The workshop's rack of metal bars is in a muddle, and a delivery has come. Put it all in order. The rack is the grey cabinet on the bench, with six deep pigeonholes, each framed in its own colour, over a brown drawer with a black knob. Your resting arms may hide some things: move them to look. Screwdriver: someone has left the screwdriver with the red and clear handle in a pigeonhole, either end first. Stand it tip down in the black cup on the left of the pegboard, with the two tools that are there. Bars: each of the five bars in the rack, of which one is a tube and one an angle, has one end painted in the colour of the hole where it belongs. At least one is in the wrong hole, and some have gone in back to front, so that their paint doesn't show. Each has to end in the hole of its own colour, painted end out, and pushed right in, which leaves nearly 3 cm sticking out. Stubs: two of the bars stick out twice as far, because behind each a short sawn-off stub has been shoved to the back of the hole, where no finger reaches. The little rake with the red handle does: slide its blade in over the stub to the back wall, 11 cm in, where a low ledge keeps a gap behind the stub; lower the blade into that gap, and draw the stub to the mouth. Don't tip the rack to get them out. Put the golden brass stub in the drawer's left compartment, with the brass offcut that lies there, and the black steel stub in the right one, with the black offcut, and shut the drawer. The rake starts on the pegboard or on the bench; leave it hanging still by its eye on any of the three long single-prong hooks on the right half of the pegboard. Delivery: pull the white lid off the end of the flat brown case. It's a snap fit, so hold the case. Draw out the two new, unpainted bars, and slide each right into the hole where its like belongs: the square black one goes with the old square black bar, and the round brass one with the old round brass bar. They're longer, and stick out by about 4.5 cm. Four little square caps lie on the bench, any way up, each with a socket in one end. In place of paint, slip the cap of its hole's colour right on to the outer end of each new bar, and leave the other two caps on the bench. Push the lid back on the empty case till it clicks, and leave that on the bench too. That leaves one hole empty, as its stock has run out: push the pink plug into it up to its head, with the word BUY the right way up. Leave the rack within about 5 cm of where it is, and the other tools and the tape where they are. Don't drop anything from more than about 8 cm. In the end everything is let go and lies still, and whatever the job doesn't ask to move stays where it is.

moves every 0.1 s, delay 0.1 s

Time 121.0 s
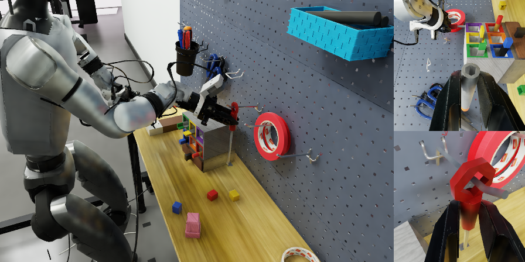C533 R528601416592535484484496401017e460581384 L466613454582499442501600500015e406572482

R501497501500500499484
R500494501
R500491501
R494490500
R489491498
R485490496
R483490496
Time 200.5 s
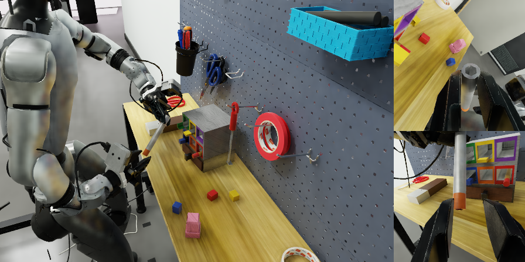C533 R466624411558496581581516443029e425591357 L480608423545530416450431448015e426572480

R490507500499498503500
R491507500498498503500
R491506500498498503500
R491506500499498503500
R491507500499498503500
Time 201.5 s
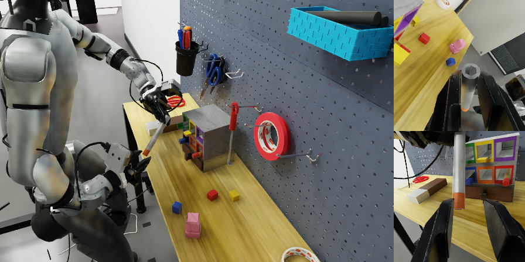C533 R466624411557496582581517444029e425591357 L480608423545530416450431448015e426572480

R491506500499498502500
R492505499498499503500
R493505499498499503500
R492506500498499503500
R490507501499498503500
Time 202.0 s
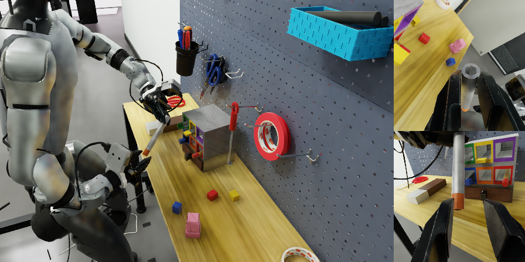C533 R466624411558496582581516443029e425591357 L480608423545530416450431448015e426572480

R490507501499498503500
R490506500499498503500
R492506499498498502500
R492505499498498502500
R491506500499498503500
R492505500499499503500
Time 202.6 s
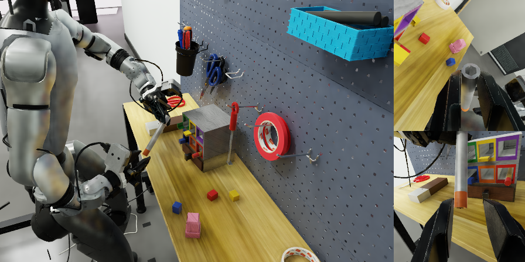C533 R466624412557496582581516444029e425591357 L480608423545531416450431448015e426572480

R492506500499499503500
R492506499498499502500
R492506499498498503500
R492506500499498503500
R491505500499498503500
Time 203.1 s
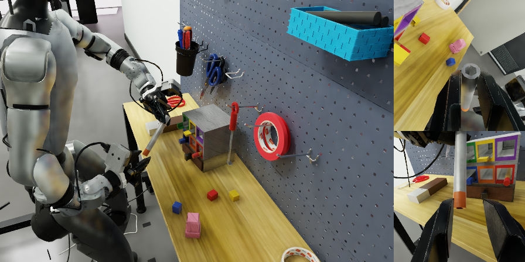C533 R466624412557496582581516444029e425591357 L480608423545531416450431448015e426572480

R491506500499499503500
R494506504
R496506508
R497506509
R495506509499498502500
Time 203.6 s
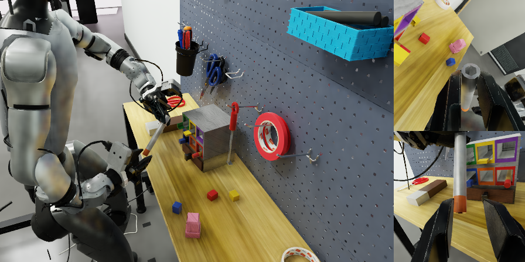C533 R467624413558496581581517443029e426592358 L480608423545530416450431448015e426572480

R495505509
R496506508
R495506506498498502500
R495507505498498502500
R494507504498498502500
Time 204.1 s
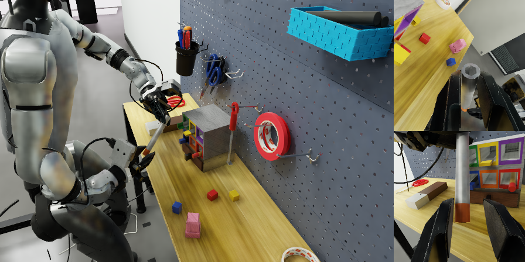C533 R469623416558495581581517444029e427592360 L480608424545531416450431448015e426572480

R494506503498498502477
R493506501498498502477
R494507500498499503488
R495507499498500503493
R495507499498500503493
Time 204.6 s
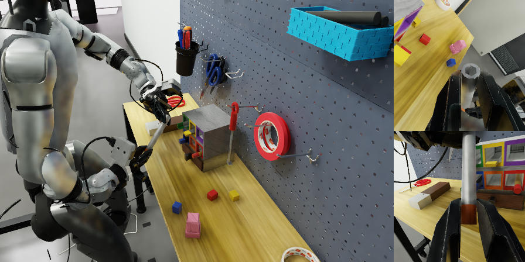C533 R468623418556494583582516445015e427593360 L481608424545530416450431448015e426572480

R494507499498500503493
R495507499498500503490
R495507498498500503490
R495507498498500503490
R495507498498500503490
R494507499498499503490
R494507499498499503490
R494507499498499503490
R494507499498499503490
R494507499498499503490
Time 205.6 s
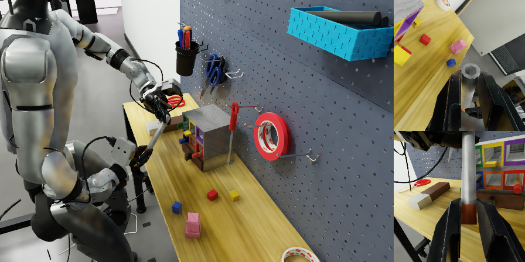C533 R468623418556494582582517445015e427593360 L481608424545531416450431448015e426572480

R495507499
R495507499
R495507499
R495507499
R495506499
R495506499
R495506499
R495506499
R495506499
R495506499
R495506499 L500500500500500500518
